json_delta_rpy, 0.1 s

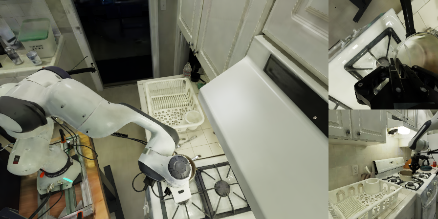R 471 -332 141, 6 17 -98, 79 59 15, 7. Camera 328 -537 966, 28 57 -77, 90 -44 0

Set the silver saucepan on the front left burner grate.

{"arm": {"position": {"x": -2.3, "y": -10.8, "z": -3.7}, "rotation": {"roll": 0.3, "pitch": 0.2, "yaw": 0.2}, "grip": 0.00}}
